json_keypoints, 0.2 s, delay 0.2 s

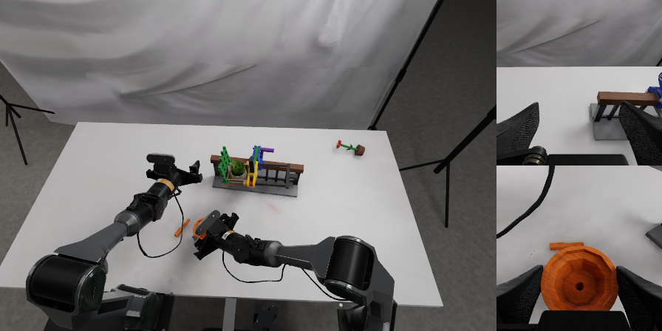R 219 162 102, 47 63 -62, 80 -60 1, 78. L 385 242 208, 90 -14 -41, -10 -99 11, 88. Camera -98 10 910, 57 4 -82, 6 -100 0
{"right": {"points": [162.4, 86.7, 175.5, 179.9, 191.4, 101.3, 258.4, 133.2, 102.0]}, "left": {"points": [276.9, 259.1, 257.7, 379.3, 189.0, 214.0, 390.6, 295.7, 202.5]}}

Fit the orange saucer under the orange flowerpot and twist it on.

{"right": {"points": [164.6, 78.4, 175.9, 187.4, 180.0, 102.9, 254.9, 129.6, 102.5]}, "left": {"points": [276.9, 259.2, 257.6, 379.3, 188.9, 214.0, 390.7, 295.8, 202.5]}}
